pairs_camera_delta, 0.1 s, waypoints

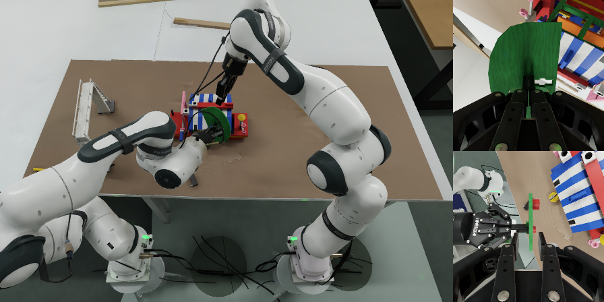R -20 -178 952, -33 73 59, 36 -48 80, 30. L -42 -89 1001, 35 -48 80, -86 18 48, 4. Camera 1126, 2 -46 -89

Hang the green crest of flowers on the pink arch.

R: position x=+1 y=+7 z=+3 rotation rx=+0.8 ry=+0.0 rz=+0.3 grip=-1 | L: position x=+3 y=+5 z=-5 rotation rx=+0.5 ry=+0.6 rz=+0.6 grip=-4
